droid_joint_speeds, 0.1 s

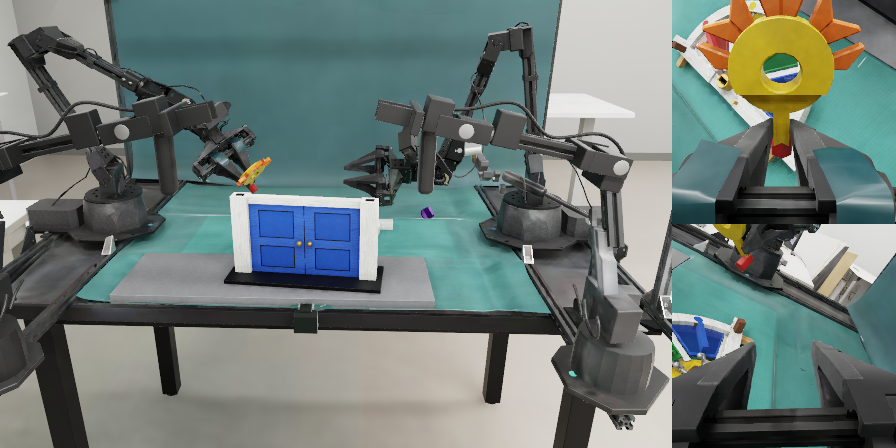R joints -11 9 63 -11 -73 -26, 42 -63 122, 1 100 -2, 87 0 50, 38. L joints 9 -27 58 -56 26 110, -22 154 127, -26 -69 -67, -63 65 -43, 10. Camera -1175 -92 477, 93 4 -36, 5 -100 0

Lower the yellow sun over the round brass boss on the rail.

[0.00, -0.01, 0.01, 0.01, 0.01, 0.00, 0.41, -1.12, 0.57, -0.21, -0.04, -2.20, -0.50, 1.00]
